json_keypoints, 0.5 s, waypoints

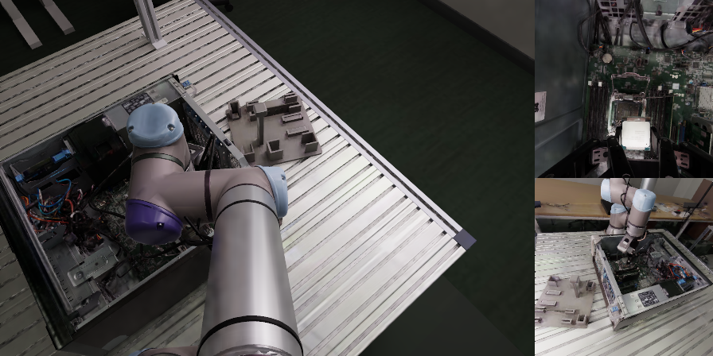R 348 -71 88, 0 0 -100, 100 7 0, 42. Camera -10 5 824, 38 -31 -87, -62 -79 1
{"arm": {"points": [348.3, -71.8, 207.6, 317.4, -73.6, 87.6, 379.6, -69.0, 87.7]}}

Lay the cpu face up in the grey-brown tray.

{"arm": {"points": [421.0, -159.6, 380.4, 400.5, -172.9, 260.3, 442.2, -145.0, 260.5]}}
